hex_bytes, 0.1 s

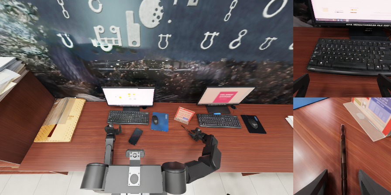R 469 1161 475, -59 53 61, 72 1 70, 45. L -280 1045 495, -2 35 94, 100 -1 3, 99. Camera 1173, 1 78 62, 100 -2 0

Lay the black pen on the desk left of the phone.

8088068018027F7800FFF800800800800800800014
